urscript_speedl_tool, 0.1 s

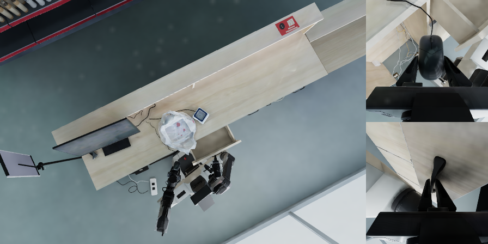R 286 1633 -156, -2 50 87, -22 -84 49, 10. L -57 1537 -250, 20 70 68, 96 0 -27, 53. Camera 1548, 0 100 9, 100 0 0

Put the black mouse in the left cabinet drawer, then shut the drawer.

speedl(in_tool([0.000, 0.000, 0.000, 0.00, 0.00, 0.00]), a=5) # right
rq_move(255) # right
speedl(in_tool([0.055, 0.091, 0.062, -0.29, 0.07, 0.27]), a=5) # left
rq_move(227) # left
